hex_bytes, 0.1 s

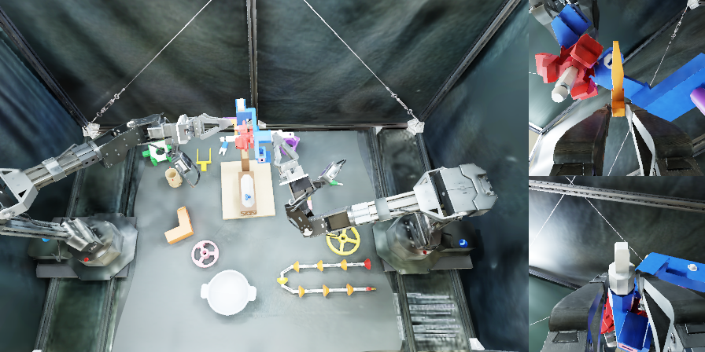R 38 658 407, -33 -37 87, -4 92 38, 24. L -78 671 456, 100 0 8, -6 75 66, 12. Camera 1043, 1 90 43, 100 -2 0

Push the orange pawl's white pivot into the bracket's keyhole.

800800800800800800B4080280080A800800800FFF
